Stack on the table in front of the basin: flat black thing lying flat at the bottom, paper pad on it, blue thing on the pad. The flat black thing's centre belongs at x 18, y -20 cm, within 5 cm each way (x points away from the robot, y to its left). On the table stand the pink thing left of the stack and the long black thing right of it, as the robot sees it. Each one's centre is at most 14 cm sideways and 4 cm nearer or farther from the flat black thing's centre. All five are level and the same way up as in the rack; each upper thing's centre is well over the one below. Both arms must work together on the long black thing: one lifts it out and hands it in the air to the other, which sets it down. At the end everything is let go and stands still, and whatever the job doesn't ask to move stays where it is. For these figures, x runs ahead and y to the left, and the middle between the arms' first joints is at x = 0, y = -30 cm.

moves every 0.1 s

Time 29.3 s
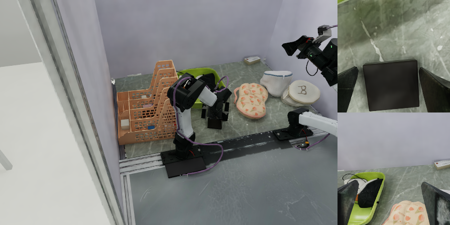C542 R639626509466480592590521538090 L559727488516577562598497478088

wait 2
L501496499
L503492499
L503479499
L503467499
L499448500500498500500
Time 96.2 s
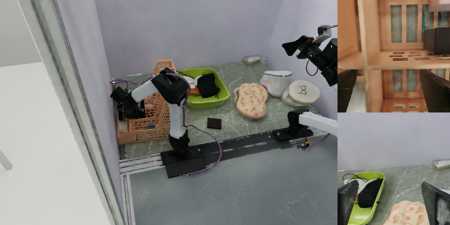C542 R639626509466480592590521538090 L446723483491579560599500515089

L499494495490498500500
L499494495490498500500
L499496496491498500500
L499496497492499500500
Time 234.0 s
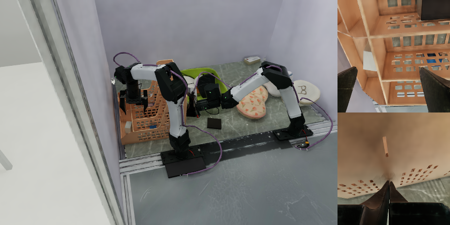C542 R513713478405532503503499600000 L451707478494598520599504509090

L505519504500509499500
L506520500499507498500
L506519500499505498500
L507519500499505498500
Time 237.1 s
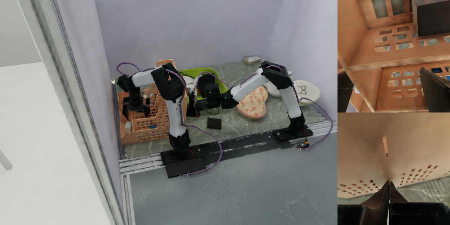C542 R513713478405532503503499600000 L453720478497598520600503502090

L497503497500494500500
L495502496500492500500
L493501496500490500500
L492501495500488501500
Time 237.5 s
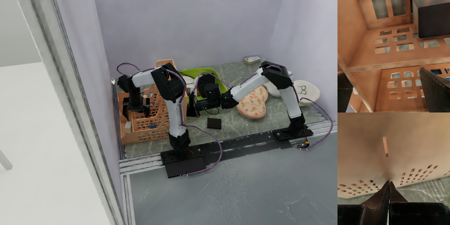C542 R513713478405532503503499600000 L453720478497598520600503505090

L491501495500487501500
L489501493500486501500
L488501492499486501500
L487502491499486501500
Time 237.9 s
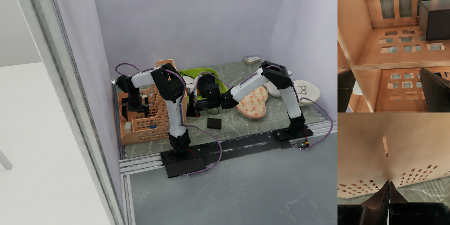C542 R513713478405532503503499600000 L451720478495598521599503512090

L487502491498486501500
L487502491498486502500
L488501492498489502500
L489500494498491502500
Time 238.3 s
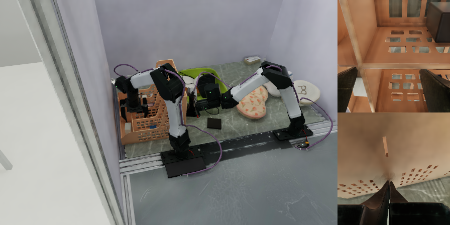C542 R513713478405532503503499600000 L450721477494598521598502519090

L491500494498493502500
L491500494498494502500
L491499494498494502500
L491499494498494502500
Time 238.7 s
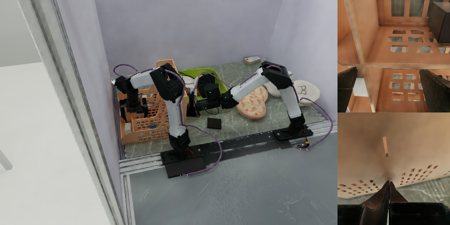C542 R513713478405532503503499600000 L450721477493598520598503521090

L492499495499495502500
L494499498499497501500
L496498500
L497498502
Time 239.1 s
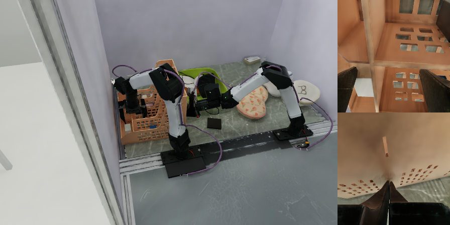C542 R513713478405532503503499600000 L448721475491598518597504525090

L498497502
L499497502
hold
hold
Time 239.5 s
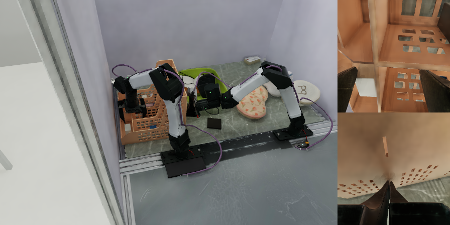C542 R513713478405532503503499600000 L447721476491598518597505525090

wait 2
L501500502
L501500504
L501499505
L501500506
L503501505
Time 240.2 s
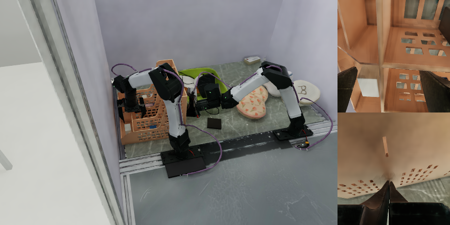C542 R513713478405532503503499600000 L446720477490598519597505525090

L503501503
L504501502
L504501501
L504502501
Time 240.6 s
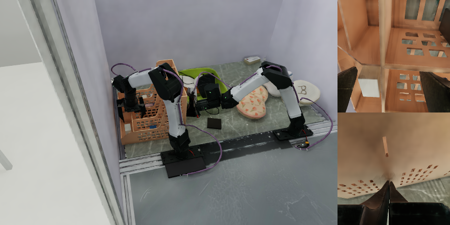C542 R513713478405532503503499600000 L446720477490598519596505526090

L504502501
L504502501
L503502501
L503501501
L502501501
hold
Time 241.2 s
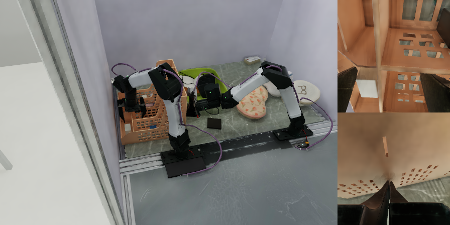C542 R513713478405532503503499600000 L447720477491598518597504525090

hold
L500498500
L500496500
L500491500
L499486501501499501500
L501486496500495505500
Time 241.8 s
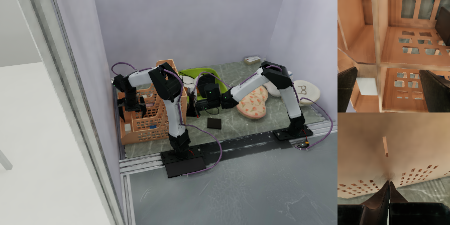C542 R513713478405532503503499600000 L447719477491598518597504526090

L504488491499492508500
L504489490499493508500
L504493488499491508500
L500496489499491509500
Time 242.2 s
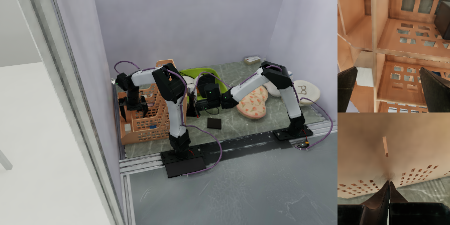C542 R513713478405532503503499600000 L449717475486598515595508532090

L501501489499490508500
L500500492500492508500
L498499494501493508500
L497500495501494508500
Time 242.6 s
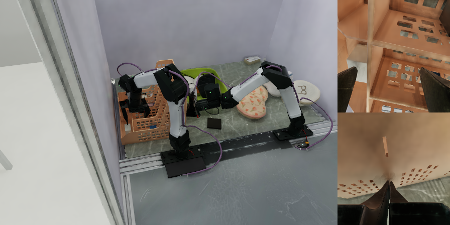C542 R513713478405532503503499600000 L451719472482598511592512538090

L497499496501495507500
L496500498502497506500
L495499499502498505500
L495498499502498505500
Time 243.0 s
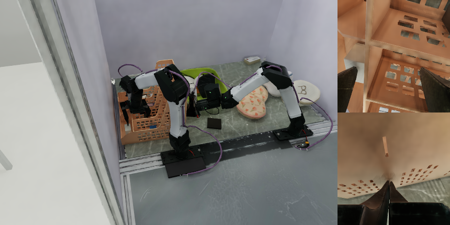C542 R513713478405532503503499600000 L451720472481598510591514540090

L496497499502499505500
L496497499502499504500
L497497499502499504500
L497497499502499504500
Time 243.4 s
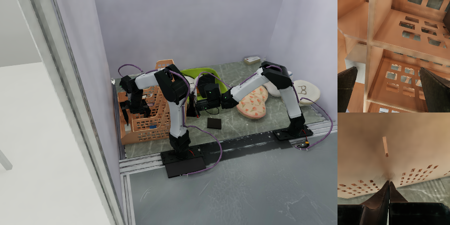C542 R513713478405532503503499600000 L451720472479597511590515540090

L497497499502499504500
L497497499501500503500
L497498500
hold
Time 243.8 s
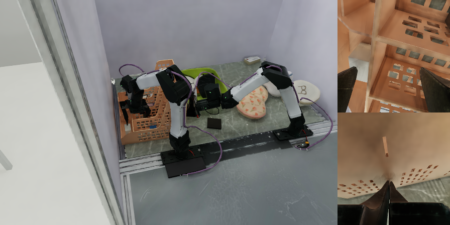C542 R513713478405532503503499600000 L450719472476596512590517541090

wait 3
L501503499
L502505498
L502508498
L501510498
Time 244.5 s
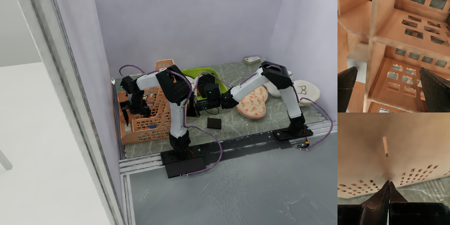C542 R513713478405532503503499600000 L450720471476596512590517541090

L497507499
L495505499
L494505498
L493505498
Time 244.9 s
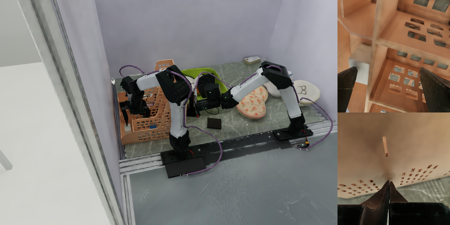C542 R513713478405532503503499600000 L449720471475596512589518541090

L491505497
L489506498
L489506499
L489506500
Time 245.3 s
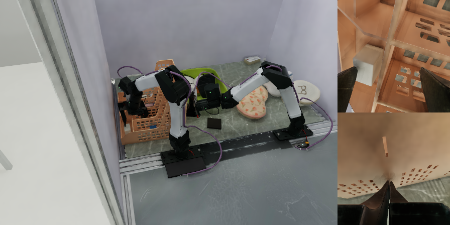C542 R513713478405532503503499600000 L447720470474596512589519542090

L488506500
L486506500500501497500
L489506500500501497500
L493506501500501497500
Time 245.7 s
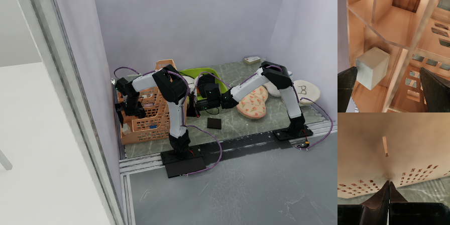C542 R513713478405532503503499600000 L443721469473596511588520542090

L498505503500502497500
L499505503500502497500
L499505503500502497500
L499505503501502497500
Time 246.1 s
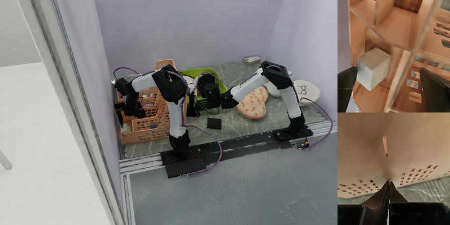C542 R513713478405532503503499600000 L443721469473596510589520542090

L500504503501502497500
L502503503501501497500
L501503503501501497500
L501503503
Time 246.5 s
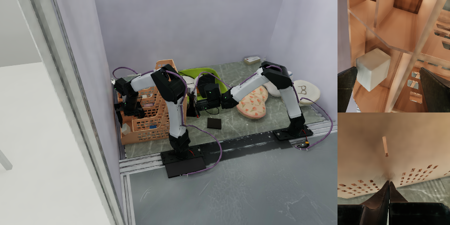C542 R513713478405532503503499600000 L443721469475596510589519541090

L501503502
L501503502
L501503502
L501503502
L501503502
L501503502
L501503502
L501505502
L501506501
L501505501
L501503501
L501503501
L501503501
L501503501
L501503501
L501503501
L501503501
L501503501
L501503501
L501503501
L501503501
L501503501
L501503501
L501503501
L502505501
L502507501
L502507501
L502507501
L502505501
L502503501
L502503501
L502503501
L502503501
L502503501
L502503501
L502503501
L502503501
L502503501
L502503501
L502503501
L502503501
L502503501
L502503501
L502502501
L502500502
L504499502
L505497502
L507496503
L508495503
L508493503
L508492502
L508492502
L508492502
L508492502
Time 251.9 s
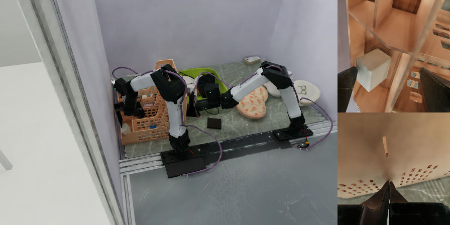C542 R513713478405532503503499600000 L443721470476596511590518540090

L508492502
L507493502
L505493501
L502494500
